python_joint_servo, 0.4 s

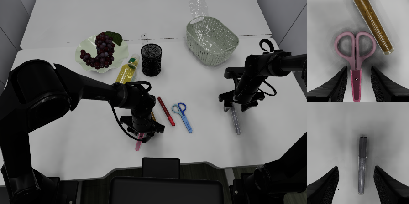R joints 3 103 -48 -1 42 0, 273 -299 49, 0 -1 -100, 4 -100 1, 56. L joints -57 116 -61 3 40 -44, 192 26 12, 0 0 -100, -25 -97 0, 38. Camera -114 -1 697, 54 -1 -84, -1 -100 1
right.servo_j([0.059, 1.799, -0.829, -0.021, 0.729, 0.001])
right.gripper.move(0.056)
left.servo_j([-0.996, 2.021, -1.071, 0.044, 0.692, -0.767])
left.gripper.move(0.038)

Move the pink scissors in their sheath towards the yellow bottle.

right.servo_j([0.248, 1.820, -0.925, -0.004, 0.795, 0.118])
right.gripper.move(0.058)
left.servo_j([-0.990, 2.021, -1.071, 0.044, 0.692, -0.767])
left.gripper.move(0.000)
